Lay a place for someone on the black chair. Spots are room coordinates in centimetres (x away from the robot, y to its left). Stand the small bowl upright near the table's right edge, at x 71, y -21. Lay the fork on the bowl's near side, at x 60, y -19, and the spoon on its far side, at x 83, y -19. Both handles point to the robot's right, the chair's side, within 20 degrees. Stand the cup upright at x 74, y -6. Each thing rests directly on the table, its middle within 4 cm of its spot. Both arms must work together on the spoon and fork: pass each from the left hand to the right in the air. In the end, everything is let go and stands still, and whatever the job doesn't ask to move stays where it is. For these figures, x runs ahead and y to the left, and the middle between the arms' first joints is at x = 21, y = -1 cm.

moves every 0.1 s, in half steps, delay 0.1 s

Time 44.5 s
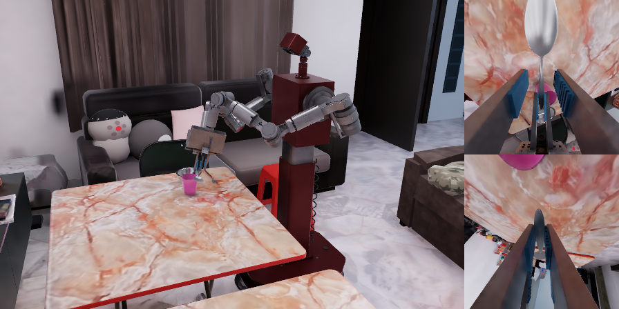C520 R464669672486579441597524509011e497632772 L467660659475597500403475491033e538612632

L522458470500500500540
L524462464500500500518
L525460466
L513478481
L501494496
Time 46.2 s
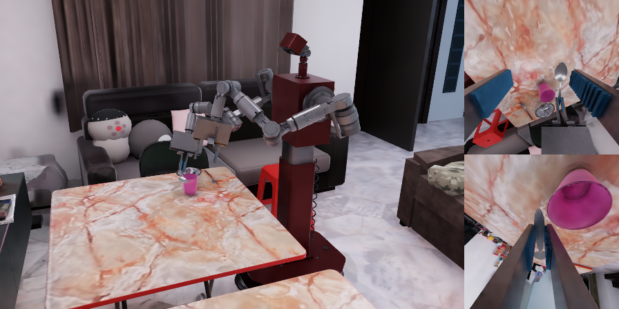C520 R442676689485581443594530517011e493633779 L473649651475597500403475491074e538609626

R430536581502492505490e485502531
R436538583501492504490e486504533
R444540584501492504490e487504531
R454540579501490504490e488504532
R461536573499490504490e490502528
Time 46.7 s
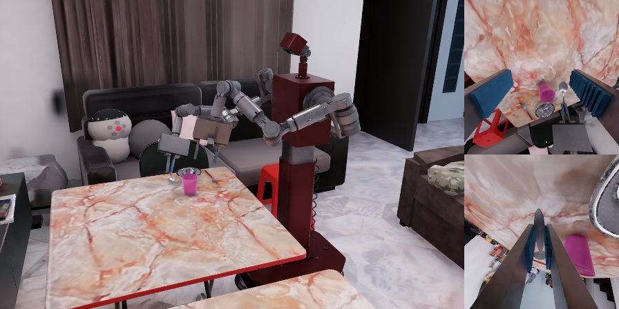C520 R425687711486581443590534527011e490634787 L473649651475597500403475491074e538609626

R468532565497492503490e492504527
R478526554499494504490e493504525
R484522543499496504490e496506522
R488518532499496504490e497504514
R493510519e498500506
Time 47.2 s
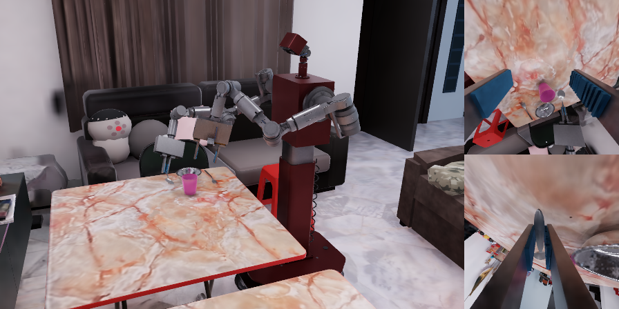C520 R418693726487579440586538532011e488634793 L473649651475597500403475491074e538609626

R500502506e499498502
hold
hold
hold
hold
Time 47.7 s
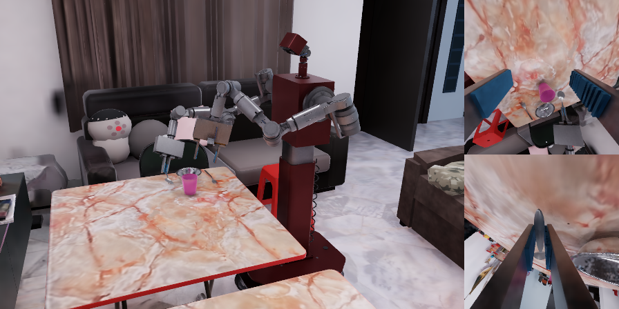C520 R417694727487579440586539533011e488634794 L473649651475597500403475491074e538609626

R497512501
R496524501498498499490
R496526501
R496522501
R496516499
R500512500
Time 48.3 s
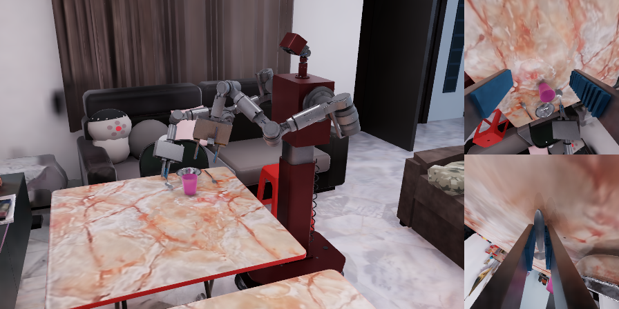C520 R416701729488579440586538533011e487632793 L473649651475597500403475491074e538609626

R500502500500500500522
R500498500500500500522
R502496501500500500508
R500496500
R502474507
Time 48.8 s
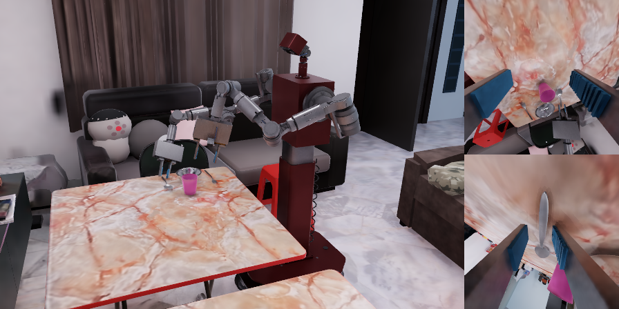C520 R416700728487578439586539533032e487632793 L473649651475597500403475491074e538609626

R503452514
R503448520
R503448520
R506454525500500500540
R506460530500500500540
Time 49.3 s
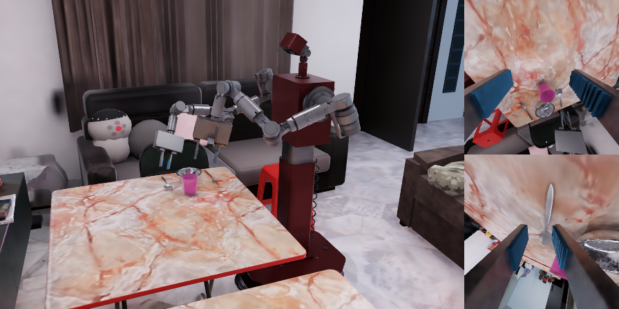C520 R417687732487578439586539533044e487634799 L473649651475597500403475491074e538609626

R506462532500500500518
R507462532
R504478518
R501496504
hold
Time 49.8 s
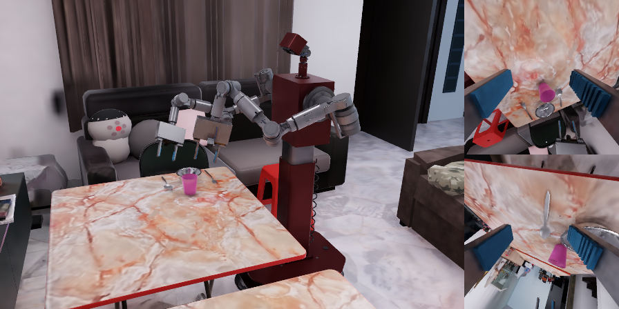C520 R418679739487578439586539533073e487635804 L473649651475597500403475491074e538609626

hold
hold
hold
hold
hold
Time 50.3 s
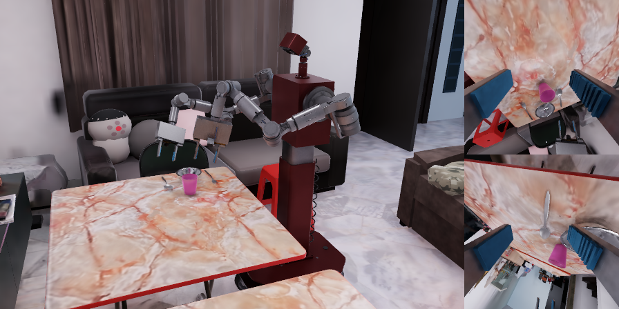C520 R418679739487578439586539533073e487636804 L473649651475597500403475491074e538609626

hold
hold
hold
hold
hold
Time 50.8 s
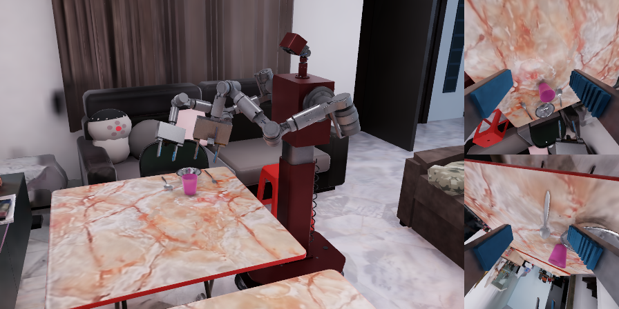C520 R418679739487578439586539533073e487636804 L473649651475597500403475491074e538609626

hold
hold
hold
hold
hold
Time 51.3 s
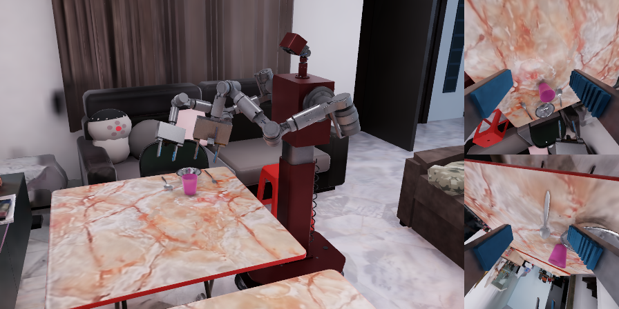C520 R418679739487578439586539533073e487636804 L473649651475597500403475491074e538609626

done
